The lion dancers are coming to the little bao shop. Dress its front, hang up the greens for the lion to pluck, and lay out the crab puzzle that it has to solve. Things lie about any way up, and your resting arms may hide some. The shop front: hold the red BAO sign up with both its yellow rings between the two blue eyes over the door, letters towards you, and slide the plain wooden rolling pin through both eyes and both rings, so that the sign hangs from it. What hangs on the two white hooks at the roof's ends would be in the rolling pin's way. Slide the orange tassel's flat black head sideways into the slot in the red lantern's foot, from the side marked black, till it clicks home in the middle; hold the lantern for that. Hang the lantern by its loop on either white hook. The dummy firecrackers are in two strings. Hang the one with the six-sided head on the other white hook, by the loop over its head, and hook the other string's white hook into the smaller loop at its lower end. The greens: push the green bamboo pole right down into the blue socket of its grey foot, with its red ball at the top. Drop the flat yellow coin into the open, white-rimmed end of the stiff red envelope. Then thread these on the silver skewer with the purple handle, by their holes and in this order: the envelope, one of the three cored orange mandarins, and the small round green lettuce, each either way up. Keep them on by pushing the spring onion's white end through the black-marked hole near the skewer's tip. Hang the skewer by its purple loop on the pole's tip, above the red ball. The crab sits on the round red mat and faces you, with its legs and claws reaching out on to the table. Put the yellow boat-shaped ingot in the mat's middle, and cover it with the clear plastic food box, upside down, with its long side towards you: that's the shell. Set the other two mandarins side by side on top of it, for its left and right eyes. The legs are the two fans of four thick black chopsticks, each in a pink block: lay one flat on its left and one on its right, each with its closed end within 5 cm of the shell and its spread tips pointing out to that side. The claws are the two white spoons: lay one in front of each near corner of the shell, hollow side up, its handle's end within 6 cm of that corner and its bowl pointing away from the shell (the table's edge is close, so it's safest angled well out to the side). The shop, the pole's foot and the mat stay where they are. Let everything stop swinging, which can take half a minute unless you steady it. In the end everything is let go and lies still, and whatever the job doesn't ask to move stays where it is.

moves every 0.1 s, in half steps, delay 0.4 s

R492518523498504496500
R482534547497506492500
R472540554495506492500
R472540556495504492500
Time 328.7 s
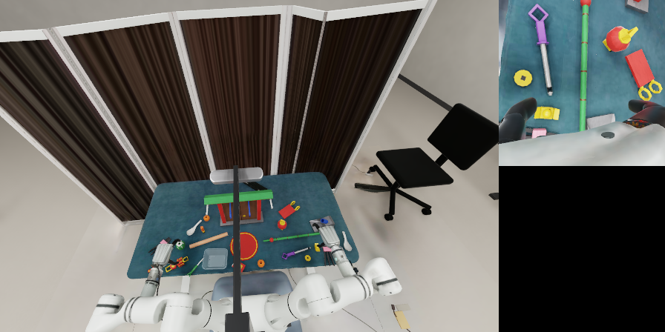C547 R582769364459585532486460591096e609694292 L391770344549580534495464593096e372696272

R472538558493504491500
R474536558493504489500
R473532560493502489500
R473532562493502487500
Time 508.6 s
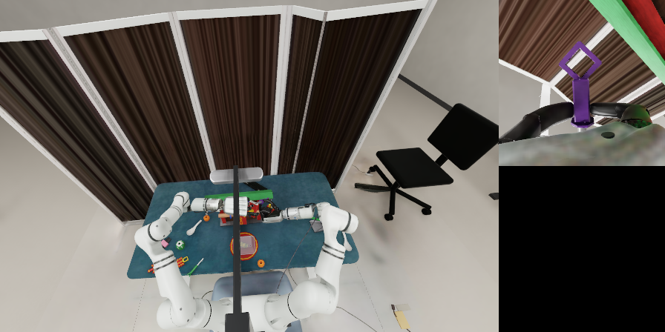C547 R507717388454478586430568479015e571654326 L492700357552585507583452471071e411658320

L506554444514498499500
L503534466508498501500
R516506479498494498490 L496538468510498503500
R529512456494488496490 L493548461518496503500
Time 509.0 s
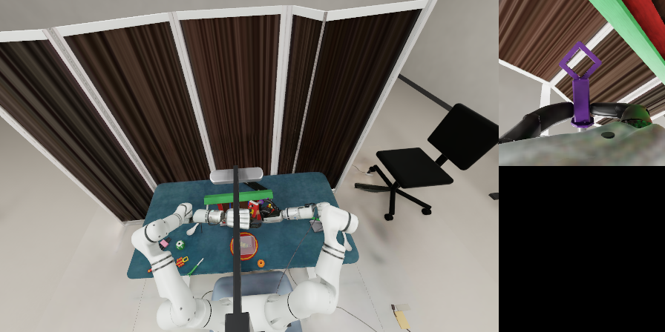C547 R507717388454478586430568479015e571654326 L494706350554583514582453467071e409658319

R536516447490484493490 L488562451518496505500
R522508470494490496490 L492540469510496505500
R522508470494490496490 L492546475508496505500
R529512456490488495490 L492558477516494505500
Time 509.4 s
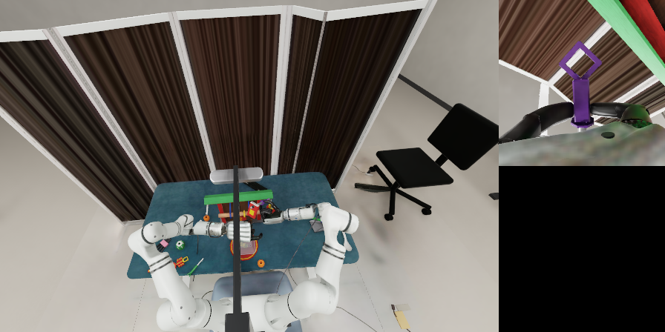C547 R509718383450481584432569475015e572654326 L494716341553581527583458463071e406660318

R538518447486486493490 L490574469516494507500
R524510468492492495490 L496548478508498505500
R522508470492492495490 L499550484506498504500
R527512458486488495490 L503560488514496505500
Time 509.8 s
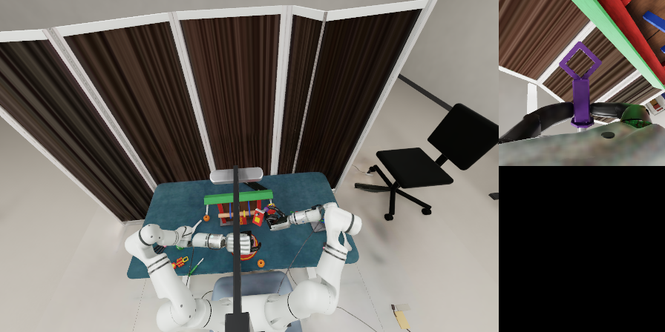C547 R513720377443486581436569467015e574653325 L493724337549579537585464462071e403663318

R536516449484486493490 L503576484512494507500
R522510468490492495490 L503550486506496504500
R520510469488494493490 L507550490504496504500
R527512462484492493490 L510560495508496505500
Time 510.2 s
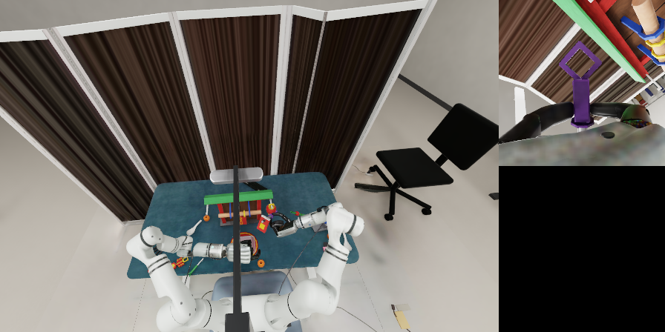C547 R519722368437495578441569457015e575653324 L492735334545576546588472461071e400670320

R532514452484488493490 L510574495510494507500
R520510471490492495490 L506546496506496502500
R507504488 L508548497504496502500
L514560501510496505500
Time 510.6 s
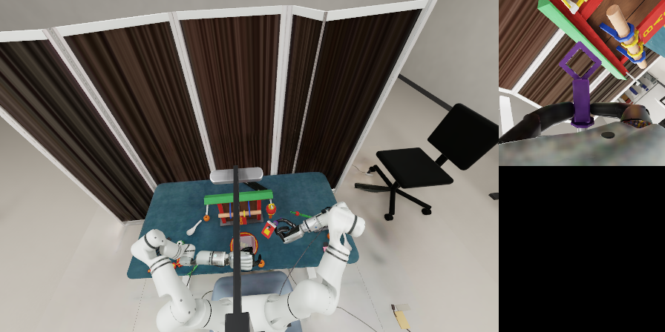C547 R524725361432505573447566447015e576654324 L492747332541574554590478462071e399680321

L516574497508496507500
L510546497
L512546499504496502500
L516558501508496503500
